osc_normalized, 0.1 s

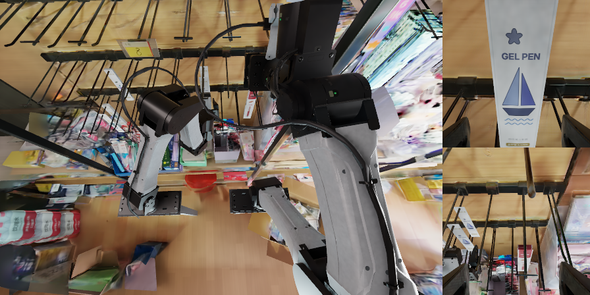R 273 -165 838, 85 2 -53, 2 -100 -1, 68. L 418 2 526, 99 2 -16, 3 -100 4, 66. Camera -56 -54 1129, 39 -1 -92, -3 -100 0

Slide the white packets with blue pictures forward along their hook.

[0.000, 0.000, 0.000, 0.000, 0.000, 0.000, -0.38, 0.012, -0.001, -0.002, 0.000, 0.000, 0.000, -0.38]
